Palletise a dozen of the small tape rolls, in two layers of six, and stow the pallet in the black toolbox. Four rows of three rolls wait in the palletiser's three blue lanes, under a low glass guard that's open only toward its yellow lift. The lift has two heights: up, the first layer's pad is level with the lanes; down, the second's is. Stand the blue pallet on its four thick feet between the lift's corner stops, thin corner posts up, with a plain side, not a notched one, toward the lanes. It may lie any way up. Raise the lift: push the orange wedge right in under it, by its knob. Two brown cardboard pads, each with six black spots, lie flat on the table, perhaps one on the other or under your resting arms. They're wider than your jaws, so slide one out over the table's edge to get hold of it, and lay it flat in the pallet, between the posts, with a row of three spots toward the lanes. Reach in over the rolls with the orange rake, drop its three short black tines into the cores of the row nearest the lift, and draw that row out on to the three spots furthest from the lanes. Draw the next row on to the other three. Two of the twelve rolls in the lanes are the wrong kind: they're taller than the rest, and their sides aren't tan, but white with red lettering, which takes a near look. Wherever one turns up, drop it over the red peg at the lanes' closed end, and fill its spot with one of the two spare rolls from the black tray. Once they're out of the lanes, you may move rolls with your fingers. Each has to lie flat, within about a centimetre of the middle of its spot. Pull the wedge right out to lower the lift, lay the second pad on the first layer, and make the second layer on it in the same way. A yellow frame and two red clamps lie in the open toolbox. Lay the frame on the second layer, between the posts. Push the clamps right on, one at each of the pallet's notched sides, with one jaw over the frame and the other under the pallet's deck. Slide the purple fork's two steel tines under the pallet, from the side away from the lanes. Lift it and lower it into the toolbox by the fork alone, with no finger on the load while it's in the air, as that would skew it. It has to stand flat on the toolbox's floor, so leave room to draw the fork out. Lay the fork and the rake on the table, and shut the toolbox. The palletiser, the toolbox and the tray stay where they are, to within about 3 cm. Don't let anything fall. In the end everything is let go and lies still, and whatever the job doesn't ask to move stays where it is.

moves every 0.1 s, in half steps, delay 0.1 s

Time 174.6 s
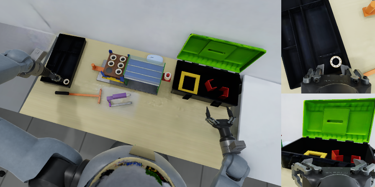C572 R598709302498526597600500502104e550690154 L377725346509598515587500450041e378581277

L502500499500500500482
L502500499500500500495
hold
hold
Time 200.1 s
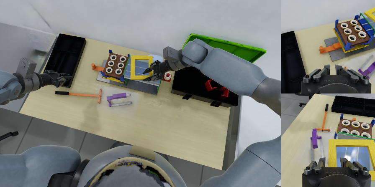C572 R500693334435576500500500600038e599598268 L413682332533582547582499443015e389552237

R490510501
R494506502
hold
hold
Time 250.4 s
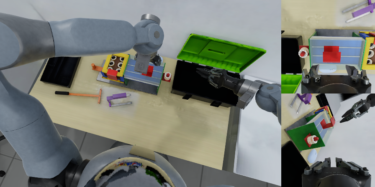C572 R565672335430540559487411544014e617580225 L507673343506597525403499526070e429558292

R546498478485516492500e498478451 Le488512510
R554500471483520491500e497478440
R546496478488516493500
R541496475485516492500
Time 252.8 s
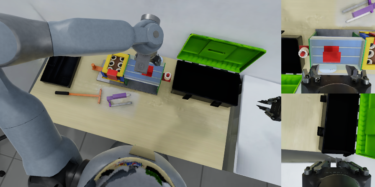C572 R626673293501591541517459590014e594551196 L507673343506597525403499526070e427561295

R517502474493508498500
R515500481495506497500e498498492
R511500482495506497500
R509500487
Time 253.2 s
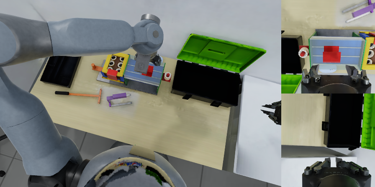C572 R630673288505593537521463591014e592549196 L507673343506597525403499526070e426562295

R505502488496502499500
R505502488496502499500
R506500492497504497500
R507502489
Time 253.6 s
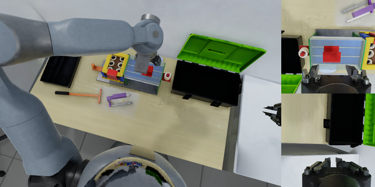C572 R632673286508594535522465591014e591549196 L507673343506597525403499526070e426562295

R503502491498502499500
R500502494
R497502497
R496502499
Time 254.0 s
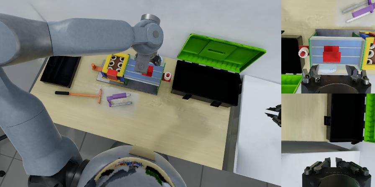C572 R633673285509594533524465591014e591548196 L507673343506597525403499526070e426562296

R496502499
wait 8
L503514503
L504528505500502500500
L504534505
L502532506
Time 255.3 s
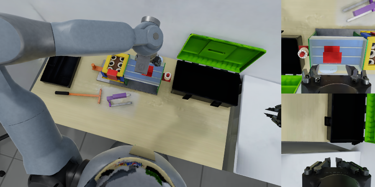C572 R632673285509594533524465591014e591548196 L507677344506596526404499526070e427563297

L502528506
L502522506
L502518506
L501514504e499514511
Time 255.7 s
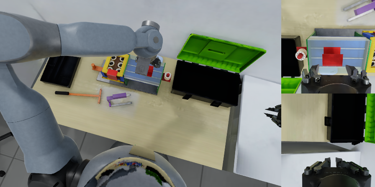C572 R632673285509594533524465591014e591548196 L508682345506597525404499527070e428566299

L501512504e497514511
L503512503
L501510504
L501510504
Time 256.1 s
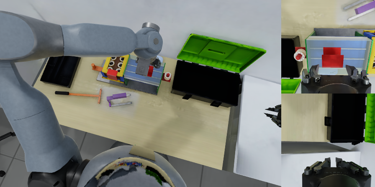C572 R632673285509594533524465591014e591548196 L508684346506597525404499527070e428568301

L501506502
hold
hold
hold
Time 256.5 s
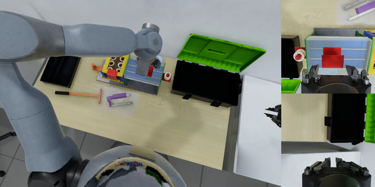C572 R632673285509594533524465591014e591548196 L508685346506597525404499527070e428569302

L502502499500500500460
L502500499500500500460
L500500500500500500460
L500500500500500500460
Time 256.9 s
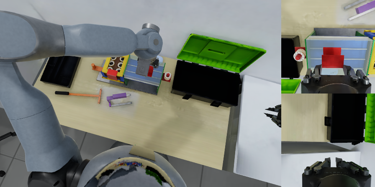C572 R632673285509594533524465591014e591548196 L508685346506597525404499526054e428569302

L500500500500500500460
L500500500500500500460
L488464508503500497490
L475430516509500495490
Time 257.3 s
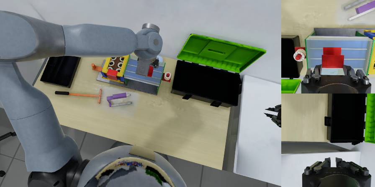C572 R632673285509594533524465591014e591548196 L507684346506596526404499527054e427568301

L462448534513500494490
L454490541513502496490
L444510544511502497490
L465504529507502496490
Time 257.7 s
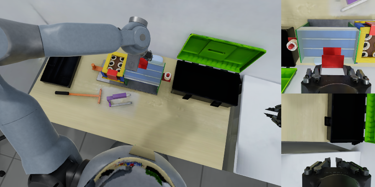C572 R632673285509594533524466591014e591548196 L498678355511593535404500528054e416567297

L465492529
L460480541502502499490
L452474556506500498490
L468480539e469512495
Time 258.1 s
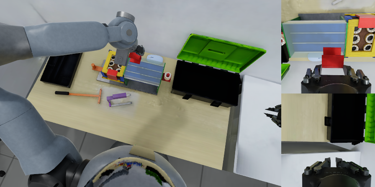C572 R632673285509594533524466591014e591548196 L491676362512592537404501529054e410569296

L465492536
L457500544498500499490
L445506552496496499490
L461502539
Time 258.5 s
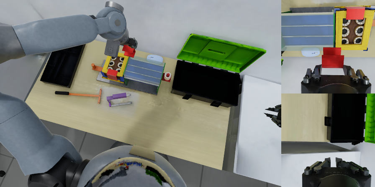C572 R632673285509594533524466591014e591548196 L483675370512592536404501529054e404572295

L471516536496498501490
L471532542490498503490
L461542551489496505490
L475526541495496504490
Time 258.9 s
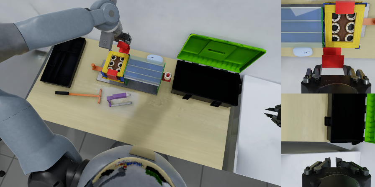C572 R632673285509594533524466591014e591548196 L476679378510594532404501528054e405576298

L479532535494496502490e531506520
L484546536492498502490e542512527
L475554541492498507490
L484538530493498506490
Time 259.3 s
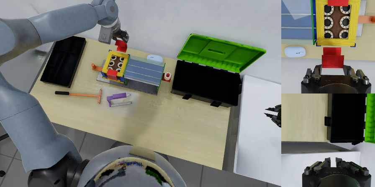C572 R632673285509594533524466591014e591548196 L472688385508596527404501526054e410579303

L493534517
L500536506
L500538500e517504507
L501528502e518496505
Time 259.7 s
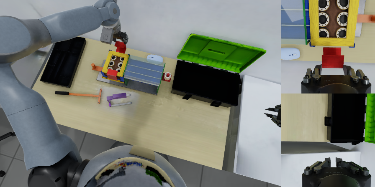C572 R632673285509594533524466591014e591548196 L471696388506597525403499525054e414583307

L499520502
L499516504
L498516501
L501512502
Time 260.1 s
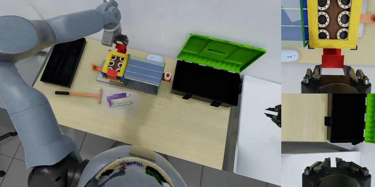C572 R632673285509594533524466591014e591548196 L471700388506597525403499525054e417583308

L501512502e519490501
L501512502e521488500
L497508503
L499504504
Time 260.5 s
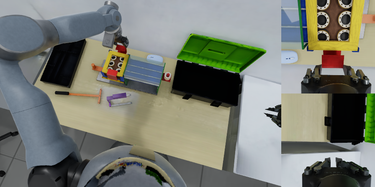C572 R632673285509594533524466591014e591548196 L471703388506597525403499526054e419583308

hold
hold
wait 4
L498500494
L497498490
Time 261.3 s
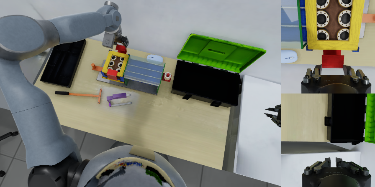C572 R632673285509594533524466591014e591548196 L471703388506597525403499525054e419583308

L496498487
L494496485
L492496481e503478489
L492496481e505476488
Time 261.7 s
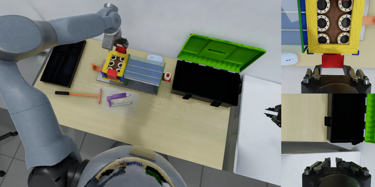C572 R632673285509594533524466591014e591548196 L470703385506597525403499525054e418581307

L494496479
L495498476
L494498481
L495498485
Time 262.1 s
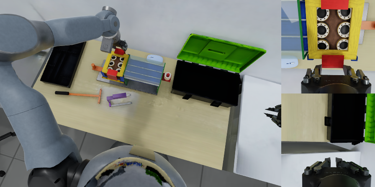C572 R632673285509594533524466591014e591548196 L469703382506597525403499526054e418578306

L496498487e504484493
L496500487e506484492
L498498492
L497500490
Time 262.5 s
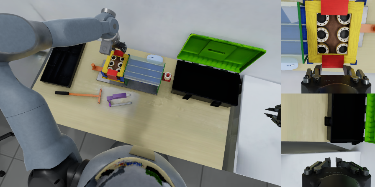C572 R632673285509594533524466591014e591548196 L468703379506597525403499525054e418576304

L497498490
L497500489
L498500492e505490494
L498500494e507490496
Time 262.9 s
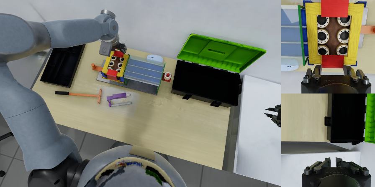C572 R632673285509594533524466591014e591548196 L468703378506596526403499525054e418575304

L496500495
L496500495
L498500494
L499500496
L499500496
L498502494
L498502494
L499500496
L497500497
L496500495
L498502494
L499502496500502500514
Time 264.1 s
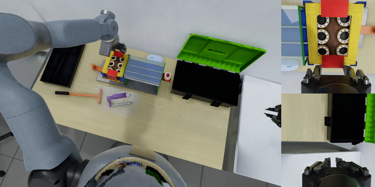C572 R632673285509594533524466591014e591548196 L468703378506596526403499525054e418574303

L499500496500502500510
L496500495498500501508
L497500497
hold
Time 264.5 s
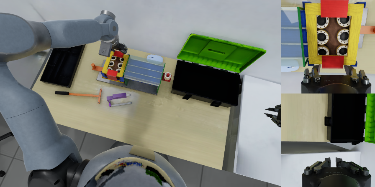C572 R632673285509594533524466591014e591548196 L468703378506596526404499526063e418574303

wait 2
L497472490
L495442483
L494430464500492494500
L491434448500482487500
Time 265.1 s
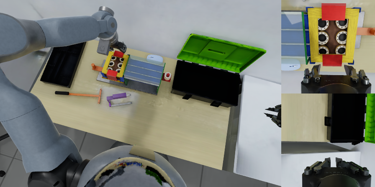C572 R632673285509594533524466591014e591548196 L467696375506597525403500525063e416570299

L489470434499474482500
L491500429498470480500
L487516422494470479500
L492510425494470479500
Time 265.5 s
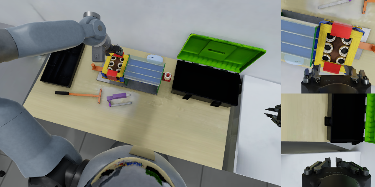C572 R632673285509594533524466591014e591548196 L465691363514595526401513505063e404566290

L493506429492470479500
L498504430490470480500
L500504435488470481500
L500504437486470481500e440528468
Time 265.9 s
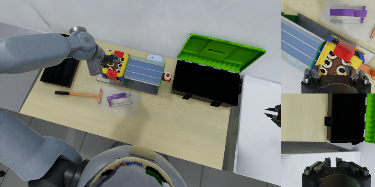C572 R632673285509594533524466591014e591548196 L464692349522594525406527480063e392568282

L500508444486470481500e439536470
L503512447485472479500
L500516450485472479500
L498518452485472477500
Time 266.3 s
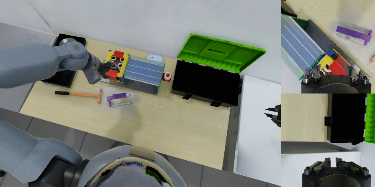C572 R632673285509594533524466591014e591548196 L463694338531593521418537457063e380575275

L501518454487472477500
L500518458487472477500
L501516460484474475500
L500518465482474476500
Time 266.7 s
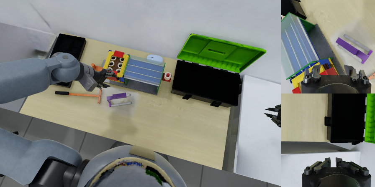C572 R632673285509594533524466591014e591548196 L463698329542589518436543437063e370585267

L502516470482474476500e458562456
L500516473482474476500e467546458
L501516475482474476500
L501514477482476476500
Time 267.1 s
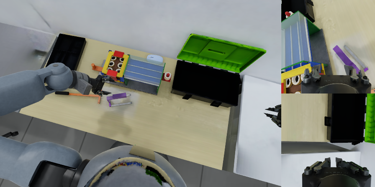C572 R632673285509594533524466591014e591548196 L462702323554583516458543420063e362595259

L499514477480478477500
L497516482479476477500
L497516489479476479500
L497516489477478480500
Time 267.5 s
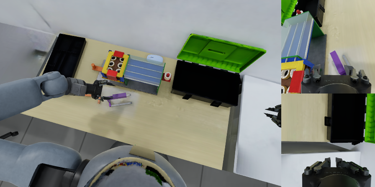C572 R632673285509594533524466591014e591548196 L463705318565575514480535409063e361595257

L500514492477480478500
L499514496477480480500
L497512497486488488500
L499510496486490489500
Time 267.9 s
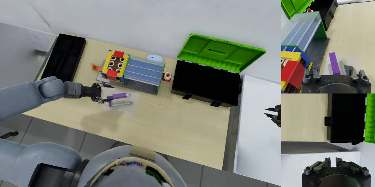C572 R632673285509594533524466591014e591548196 L463708316573567513498522402063e360598257

L503510495481486485500
L501512496483488486500
L499512498483488486500
L501510498478484483500
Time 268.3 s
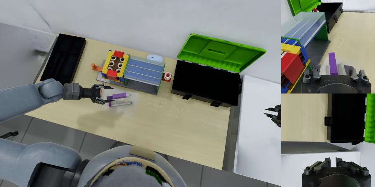C572 R632673285509594533524466591014e591548196 L463709316579560512508510401063e359602257

L499510498484488488500
L499506498494496495500
hold
hold
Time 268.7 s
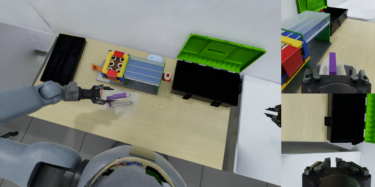C572 R632673285509594533524466591014e591548196 L463710316582556513515501401063e359605257

hold
L513508500498500499484
L521516502498500499484
L526518505500500500489
